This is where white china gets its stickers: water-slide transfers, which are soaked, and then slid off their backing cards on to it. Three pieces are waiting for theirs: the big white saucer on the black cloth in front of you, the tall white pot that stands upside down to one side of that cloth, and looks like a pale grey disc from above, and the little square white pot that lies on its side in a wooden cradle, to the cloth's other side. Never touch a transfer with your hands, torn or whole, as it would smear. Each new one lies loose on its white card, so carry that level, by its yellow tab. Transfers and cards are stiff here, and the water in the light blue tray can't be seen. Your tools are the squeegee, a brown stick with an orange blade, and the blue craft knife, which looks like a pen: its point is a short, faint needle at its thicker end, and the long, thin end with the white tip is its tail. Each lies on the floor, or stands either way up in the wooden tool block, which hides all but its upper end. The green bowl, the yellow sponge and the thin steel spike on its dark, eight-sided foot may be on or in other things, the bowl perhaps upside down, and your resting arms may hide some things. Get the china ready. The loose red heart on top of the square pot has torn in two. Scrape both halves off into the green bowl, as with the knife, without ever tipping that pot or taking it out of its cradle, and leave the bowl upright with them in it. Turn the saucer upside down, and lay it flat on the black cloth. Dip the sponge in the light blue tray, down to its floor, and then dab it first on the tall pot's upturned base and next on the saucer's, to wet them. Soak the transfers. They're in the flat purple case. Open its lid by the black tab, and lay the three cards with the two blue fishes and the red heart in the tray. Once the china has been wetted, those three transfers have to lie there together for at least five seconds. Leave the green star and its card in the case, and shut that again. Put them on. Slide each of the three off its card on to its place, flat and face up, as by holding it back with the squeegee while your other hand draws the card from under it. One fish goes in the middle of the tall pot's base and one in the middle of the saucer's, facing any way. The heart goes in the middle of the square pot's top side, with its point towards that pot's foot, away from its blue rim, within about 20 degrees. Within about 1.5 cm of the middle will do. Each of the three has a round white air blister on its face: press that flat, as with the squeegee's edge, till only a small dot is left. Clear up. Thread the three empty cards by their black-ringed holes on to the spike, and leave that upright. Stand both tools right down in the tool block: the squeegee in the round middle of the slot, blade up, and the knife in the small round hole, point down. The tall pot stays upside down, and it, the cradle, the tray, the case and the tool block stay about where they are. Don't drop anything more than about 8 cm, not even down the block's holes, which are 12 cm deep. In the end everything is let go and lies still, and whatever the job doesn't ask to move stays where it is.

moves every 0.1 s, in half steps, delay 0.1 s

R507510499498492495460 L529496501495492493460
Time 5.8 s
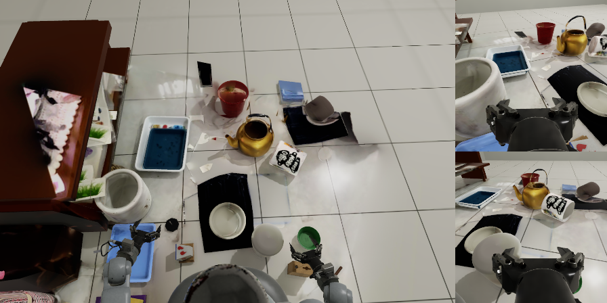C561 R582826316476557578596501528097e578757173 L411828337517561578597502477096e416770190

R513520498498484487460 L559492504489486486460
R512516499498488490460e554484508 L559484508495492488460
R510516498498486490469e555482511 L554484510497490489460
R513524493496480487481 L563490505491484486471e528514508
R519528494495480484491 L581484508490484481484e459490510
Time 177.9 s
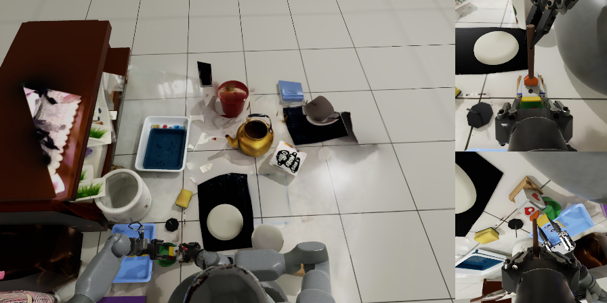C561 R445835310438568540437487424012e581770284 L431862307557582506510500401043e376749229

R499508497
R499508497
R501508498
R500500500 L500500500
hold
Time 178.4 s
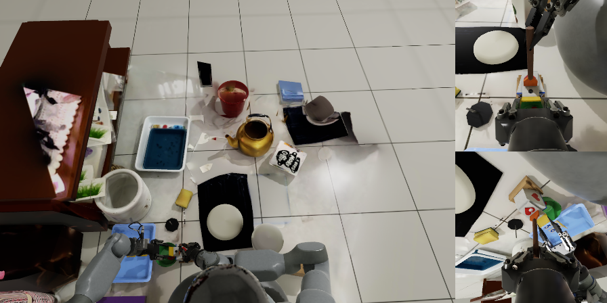C561 R444836310438568540437487423012e581770283 L431862307557582506510500401043e376749229

hold
hold
hold
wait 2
R500502500 L479500498
L457500496
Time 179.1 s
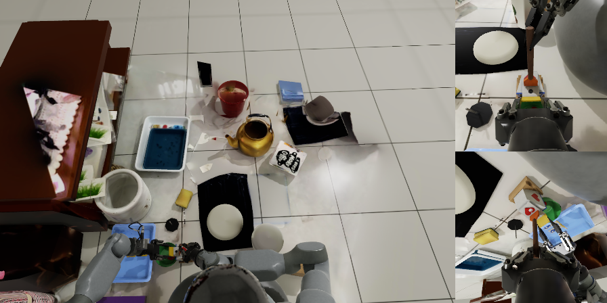C561 R444836310438568539437487423012e581770283 L431862307558582506510500401043e375749229

L439500495
R503504504 L434500497
R503504504 L435494495
R502502501 L436488494
L448474513499484502490
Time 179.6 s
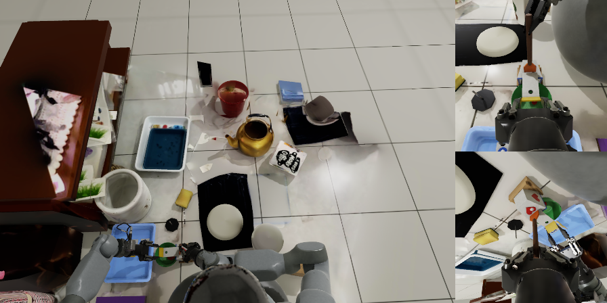C561 R444836310438568539437487423012e580770284 L416860306558581506510500401043e373745228

L457466530499468502490
R494492499 L473472540501464503490
R489484499 L481484540499464502490
R489484499 L488490541500462500490
R492488503 L482494543500462500490
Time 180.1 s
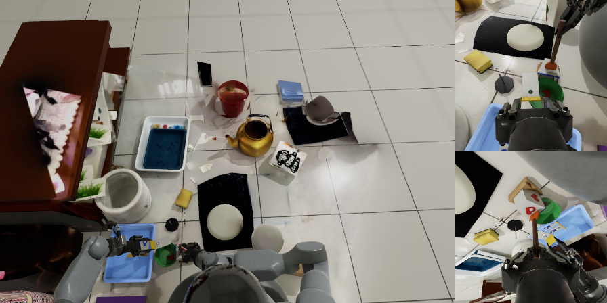C561 R443835309438568539437487423012e580770284 L408854316551582525543500410043e371741224

R496496503 L485498542500464500490
R496496503 L486500544500462500490
R496496503 L487502543500462500490
R498496504 L486502540500464500490
R498496504 L494502524500478500490e516522486
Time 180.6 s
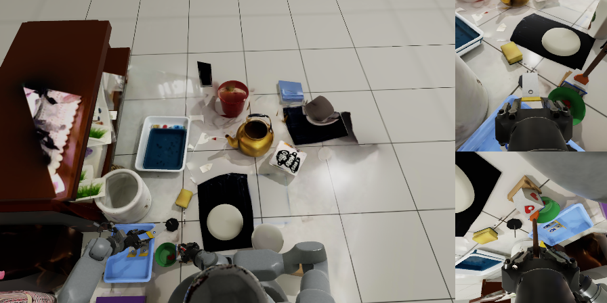C561 R443835309438568539437487423012e580770284 L403855328540582541572500431043e373744221

R498496504 L496504521500482500490e517524489
R499496502 L492506523500478500490
L492506523500480500490
L496504516500486500490
L496504516502488501490
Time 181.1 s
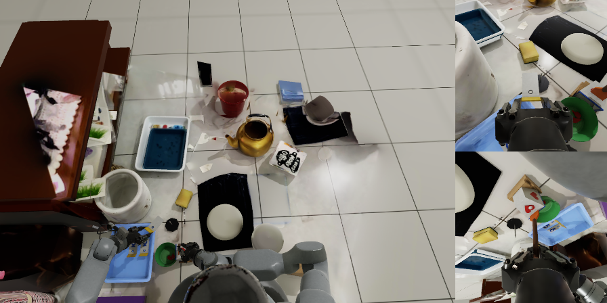C561 R443834310438568539437487423012e580770284 L401856333532582547583500444043e377750219

L494504515502488501490
L498504512500490500490
L496504512499490502490
L494504515500488500490
L499502511500494500490
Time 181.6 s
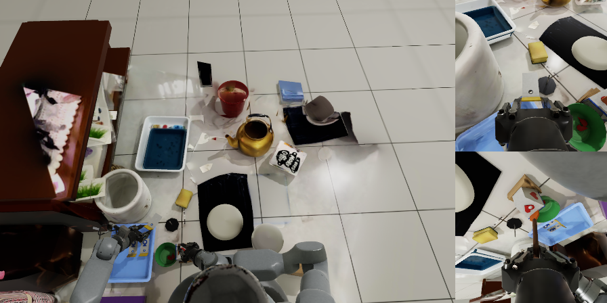C561 R443834310438568539437487423012e580770284 L400858336527582550588500452043e379752219

L498500504
hold
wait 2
R504502500
R512502499
R513502498
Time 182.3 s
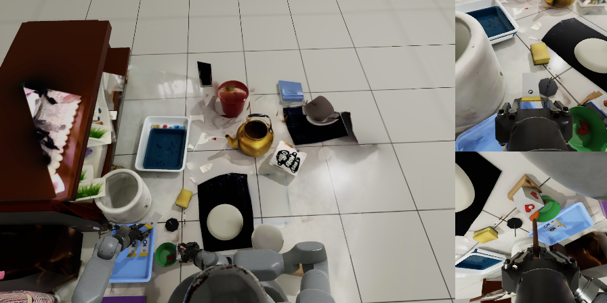C561 R444834310438568540437487424012e580770284 L400858337526582550588500453043e380753219

R513502496
R514502494
R513504493
R511510492
R507514490
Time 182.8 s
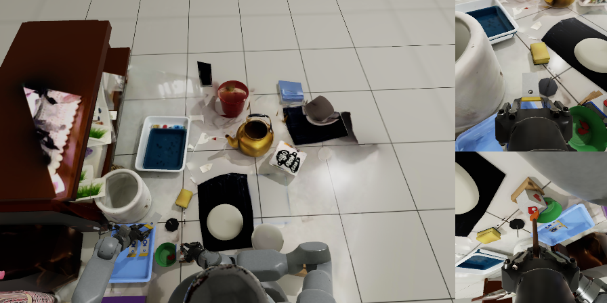C561 R447834310438568540437487424012e583769283 L400858337526582550588500453043e380753219

R507516490
R506514489
R506514492
R505514491
R506514492
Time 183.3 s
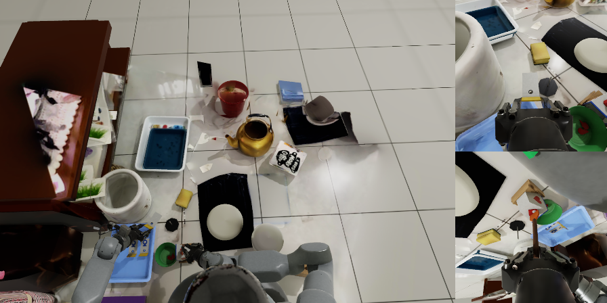C561 R448836309438568540437487424012e584769283 L400858337526582550588500453043e380753219

R505514491
R505514491
R505516491
R507516490
R507520490
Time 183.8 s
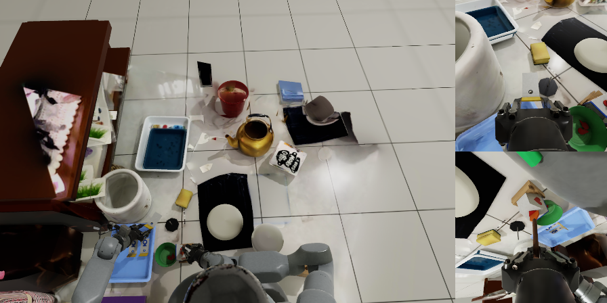C561 R448837309437567540437487424012e584769282 L400858337526582550588500453043e380753219

R510522489
R500500500500500500490
hold
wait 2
R501492498
R501482498
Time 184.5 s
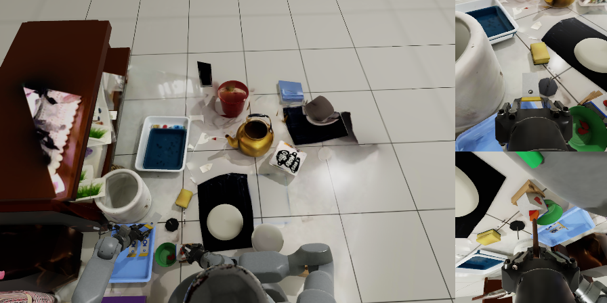C561 R448836309437567540437487424012e584769282 L400858337526582550588500453043e380753219

R489482499
R483488498
R481492497
R483496498
R485496499
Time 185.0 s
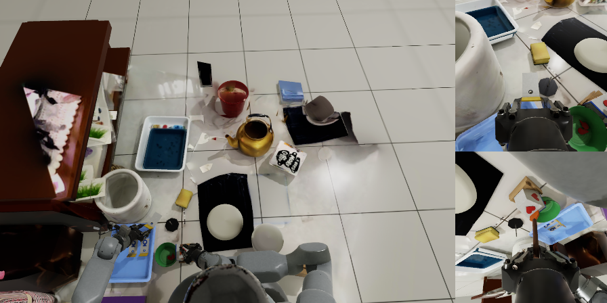C561 R445833309437567540437487424012e582770283 L400858337526582550588500453043e380753219

R485496499
R485496499
R489498499
R496498498
R500500500
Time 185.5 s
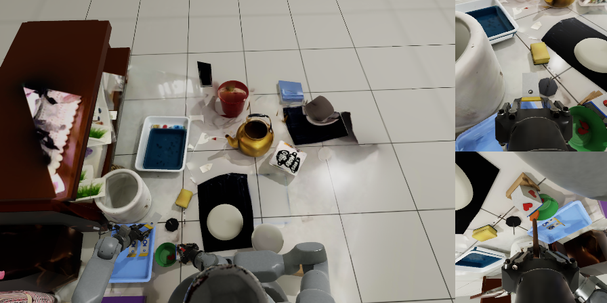C561 R442832309437567540437487423012e580770283 L400858337526582550588500453043e380754219

hold
L529502506
L557504512
L581502517502500496490
L574502518
L563500517
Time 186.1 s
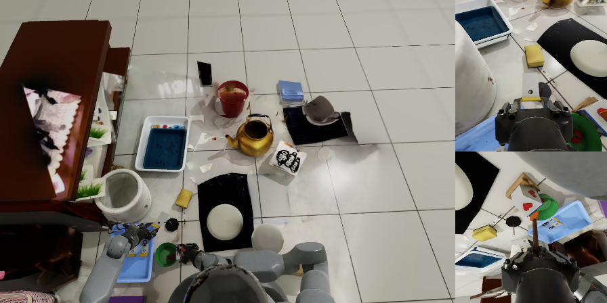C561 R442832309437567540437487424012e580770283 L412859339526583550589500454043e383758219

L541498512
L531506509
L526514507
L527516505e503504511
L512510504e494496511
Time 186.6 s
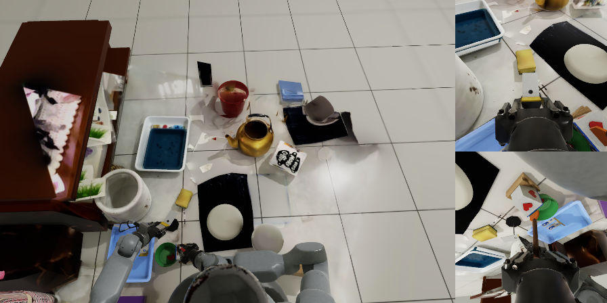C561 R442832309437567540437487423012e580770283 L421861341527582550589500453043e387761221

L501510503
L496514503
L497518501
L500512500
L500512500
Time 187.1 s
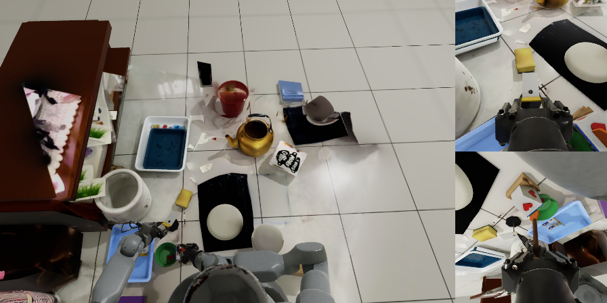C561 R442832309437567540437487423012e580770283 L421864341526582550588500453043e387762223

L499514502
L500516500e495496509
L500508500e494494508
L497504501
hold
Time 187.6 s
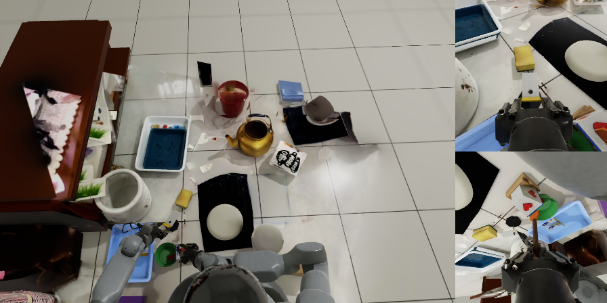C561 R442832309437567540437487423012e580770283 L421866341527582550588500453043e387762224

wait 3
L499518502
L500536500
L499544497
L497540496
L498532499
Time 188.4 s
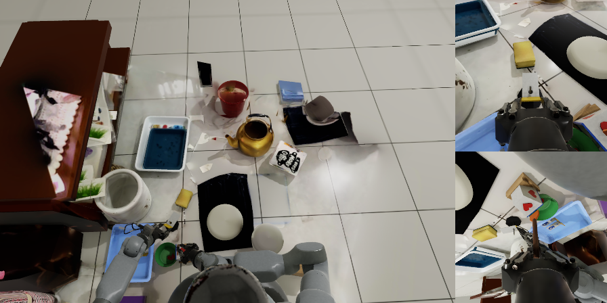C561 R442832309437567540437487423012e580770283 L421874341527582551588500453043e389764226

L498522499
L498516499
L497516501
L501518498
L501516498
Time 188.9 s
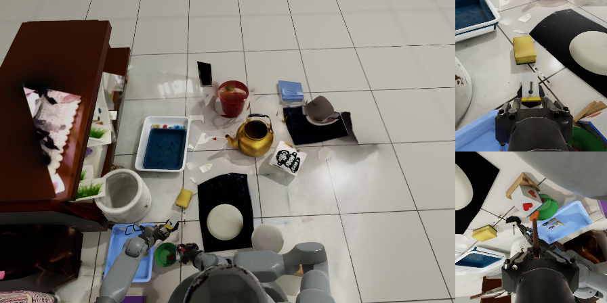C561 R442832309437567540437487423012e580770283 L421878341526582551589500453043e391766228

L500514500
L500514500
L500508500501500498514
L499504497500500500511
L499502497500500500508
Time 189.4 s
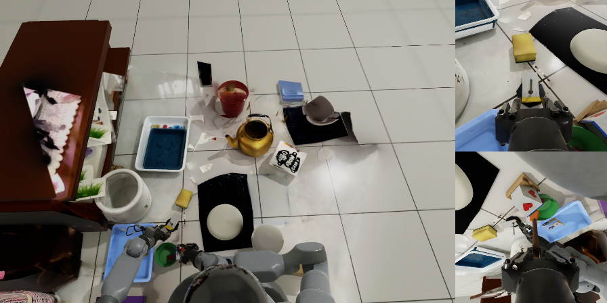C561 R442832309437567540437487423012e580770283 L421881341527582551589500454052e392767228

hold
hold
hold
hold
hold
hold
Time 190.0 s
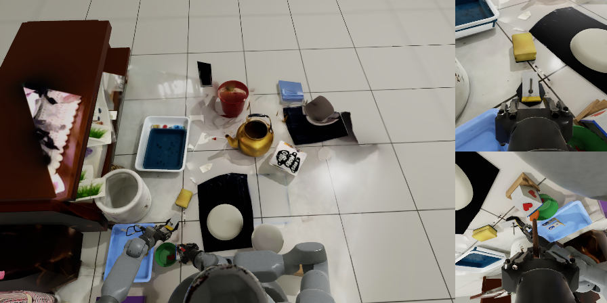C561 R443832309437567540438487423012e582769284 L421880340527582551588500453053e391766226

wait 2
R521496516501496498490 L490478484
R543490534502490496490 L481454467500498500500
R539492534502494496490 L482460477
R542494533502494496490 L483472473502490501500
R546492528499490497490 L471478456502482501500
R561492548503490495490 L463482440500482500500
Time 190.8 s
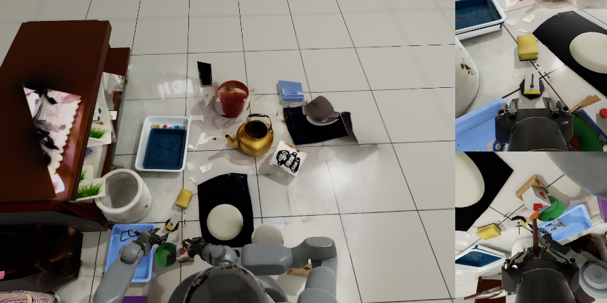C561 R453830317436568534444489418012e591761288 L414874330522582553593500462053e388761216

R559494547503490495490 L462482447500480500500
R559494547503490495490 L460486447500478500500
R560498545503490495490 L461490446500476500500
R562500546503490495490 L459490445502476501500
R563504544501490494490 L463490445501476498500
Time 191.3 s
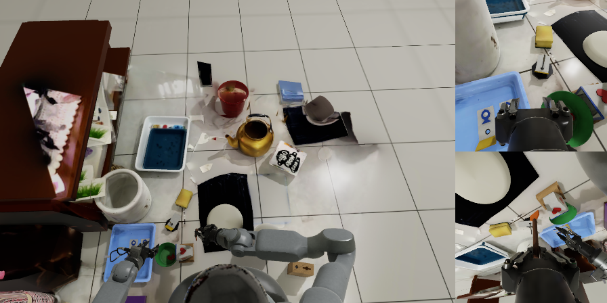C561 R466828327435570529452492413012e601750292 L404871317511582556598501481053e388755202

R564506547502490492490 L462490444501476498500
R564506547502490492490 L460494447502476501500
R564508547501490494490 L460500447500476500500
R562508546503490495490 L464500452500478500500
R564510547503490495490 L474512473500486500500
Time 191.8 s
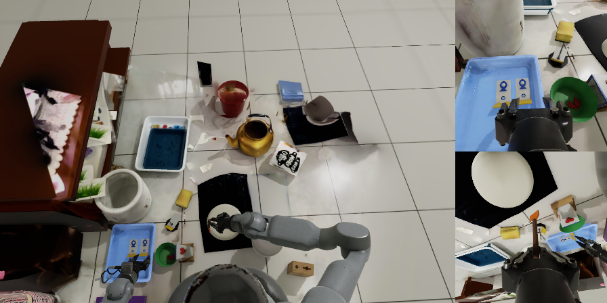C561 R480829338435572523461495408012e608740293 L393871302498582557600500502053e392752190

R562512546501490494490 L487526491500492500500
R561514548502492492490e515482497 L487532500500494500500e522526505
R560518545503490495490e511488497 L492522498
R553518541502492496490 L494508499
R549520539503494495490 L496498503
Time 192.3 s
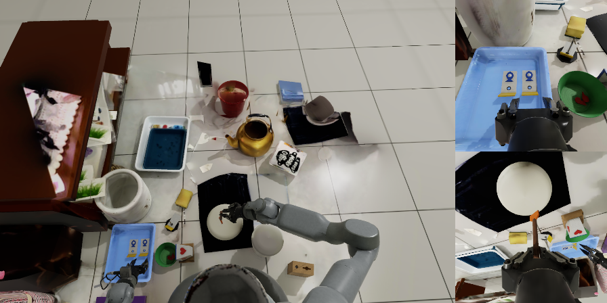C561 R494832349436575518470497405012e612735293 L391876301496582557600500507053e395755189

R537516528502494496490 L498498504
R532516521500496496490 L498498504
R525514517499496497490
R516510513
R513510509501498498490
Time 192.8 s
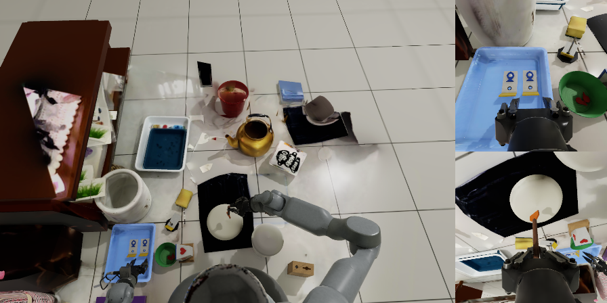C561 R501835354437576515474498403012e612733295 L391876301496582557600500507053e395755189

R510508507
R510508507501496498490
R510508507
R510508507
R505506503501498498490
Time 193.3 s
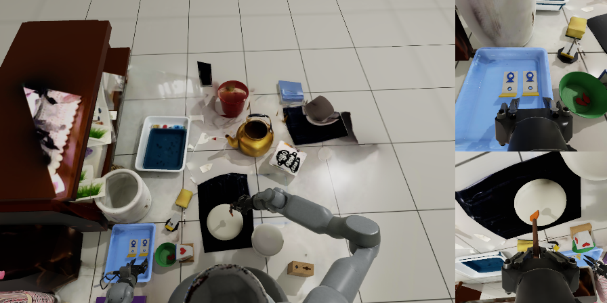C561 R504836356438577515476499403012e611732295 L391876301496582557600500507053e395755189

hold
hold
R500502496
R500502496
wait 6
L500512509
L499520515
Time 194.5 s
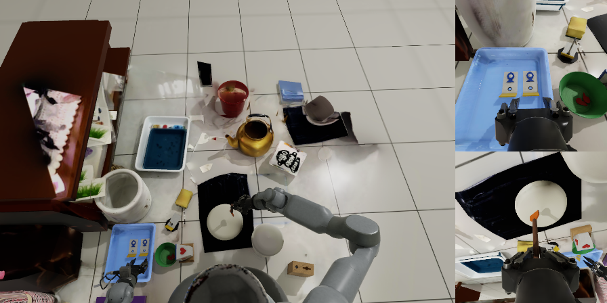C561 R504836356438577515476499403012e611732295 L391876302496582557600500506053e395755190

L501524512
L501518503
L501516503
L501516503
L503516504
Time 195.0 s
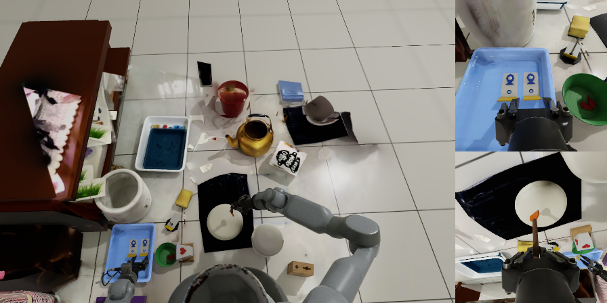C561 R504836356438577515476499403012e611732295 L390880305496582558600500506053e396759193

L503516504
L502516505
L501516503
L503510499500500500481
L502506496500500500481
